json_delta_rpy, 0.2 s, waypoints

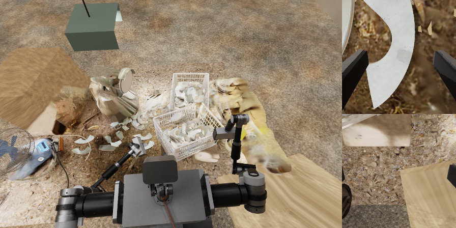R 387 -411 372, -3 1 -100, 0 -100 -1, 82. L 505 163 70, 32 -20 -93, -91 -34 -24, 53. Camera -108 -27 1576, 52 -3 -85, -7 -100 0

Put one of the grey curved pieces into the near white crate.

{"right": {"rotation": {"roll": 0.0, "pitch": 0.1, "yaw": 0.0}}, "left": {"position": {"x": 0.7, "y": -0.1, "z": -3.1}, "rotation": {"roll": 0.5, "pitch": 0.0, "yaw": 0.4}, "grip": 0.66}}
